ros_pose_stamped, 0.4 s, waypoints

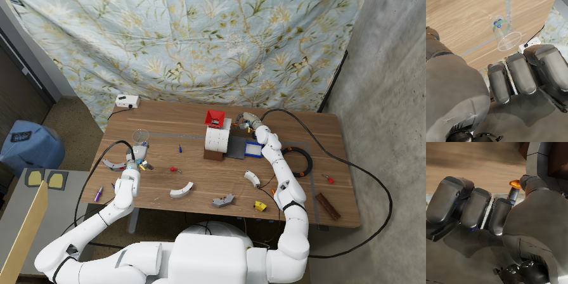R 797 -92 120, 10 54 -83, -98 22 2, 8, tips -30 -163 230, -30 -179 230, -9 -152 134, 12 -153 130, 32 -157 124. L 497 356 191, 24 10 -97, 90 36 26, 95, tips -66 118 226, -70 232 225, -23 155 128, -2 156 126, 18 164 119. Camera -106 5 1329, 54 2 -84, 6 -100 1
right_pose: {position: {x: 0.7975, y: -0.0919, z: 0.1201}, orientation: {x: -0.598, y: 0.748, z: 0.188, w: 0.219}}
right_gripper: {position: 0.0083}
right_thumb: {thumb_x: -0.0298, thumb_y: -0.1630, thumb_z: 0.2296}
right_index: {index_x: -0.0296, index_y: -0.1792, index_z: 0.2298}
right_middle: {middle_x: -0.0094, middle_y: -0.1517, middle_z: 0.1339}
right_ring: {ring_x: 0.0119, ring_y: -0.1533, ring_z: 0.1296}
right_little: {little_x: 0.0319, little_y: -0.1566, little_z: 0.1237}
left_pose: {position: {x: 0.4969, y: 0.3563, z: 0.1909}, orientation: {x: 0.555, y: 0.822, z: 0.108, w: 0.071}}
left_gripper: {position: 0.0950}
left_thumb: {thumb_x: -0.0660, thumb_y: 0.1176, thumb_z: 0.2262}
left_index: {index_x: -0.0696, index_y: 0.2319, index_z: 0.2253}
left_middle: {middle_x: -0.0230, middle_y: 0.1553, middle_z: 0.1276}
left_ring: {ring_x: -0.0020, ring_y: 0.1562, ring_z: 0.1259}
left_little: {little_x: 0.0184, little_y: 0.1642, little_z: 0.1195}

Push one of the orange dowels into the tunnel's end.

right_pose: {position: {x: 0.7998, y: -0.0810, z: 0.1188}, orientation: {x: -0.596, y: 0.750, z: 0.188, w: 0.219}}
right_gripper: {position: 0.0000}
right_thumb: {thumb_x: -0.0299, thumb_y: -0.1629, thumb_z: 0.2296}
left_pose: {position: {x: 0.4971, y: 0.3565, z: 0.1912}, orientation: {x: 0.555, y: 0.822, z: 0.108, w: 0.071}}
